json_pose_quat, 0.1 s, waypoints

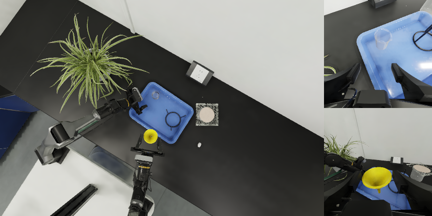R 376 -142 219, 92 36 -12, 37 -93 0, 68. L 527 28 48, 54 -30 -79, -50 -87 -1, 77. Camera 441 -170 1126, 10 6 -99, 52 -85 0
{"right": {"position": [0.376, -0.142, 0.219], "rotation": [0.124, -0.737, -0.139, -0.650], "gripper": 0.068}, "left": {"position": [0.527, 0.028, 0.048], "rotation": [0.078, 0.914, -0.244, 0.315], "gripper": 0.077}}

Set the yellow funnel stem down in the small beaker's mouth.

{"right": {"position": [0.380, -0.140, 0.222], "rotation": [0.126, -0.727, -0.141, -0.660], "gripper": 0.063}, "left": {"position": [0.543, 0.009, 0.087], "rotation": [0.089, 0.904, -0.240, 0.342]}}
